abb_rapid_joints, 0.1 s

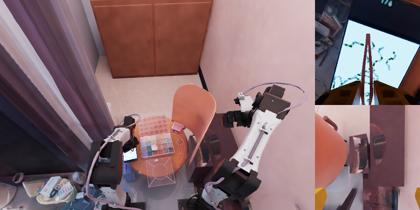R joints -41 90 109 -89 -18 -37, 270 -345 305, 45 3 -89, 1 -100 -3, 94. L joints -5 99 56 -38 -6 -33, 316 169 25, 16 10 -98, 47 -88 -1, 12. Camera -111 17 894, 65 -3 -76, -6 -100 -2
T_ROB_R: MoveAbsJ [-40.5,90.0,108.5,-88.9,-17.7,-37.1], vmax, fine, tool0;
T_ROB_R: g_MoveTo 94.0;
T_ROB_L: MoveAbsJ [-5.3,98.5,55.5,-38.4,-5.9,-33.0], vmax, fine, tool0;
T_ROB_L: g_MoveTo 12.3;

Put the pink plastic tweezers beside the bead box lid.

T_ROB_R: MoveAbsJ [-41.3,88.6,108.3,-88.7,-18.4,-37.3], vmax, fine, tool0;
T_ROB_L: MoveAbsJ [-5.1,94.0,61.0,-45.0,-5.8,-32.8], vmax, fine, tool0;
T_ROB_L: g_MoveTo 8.8;
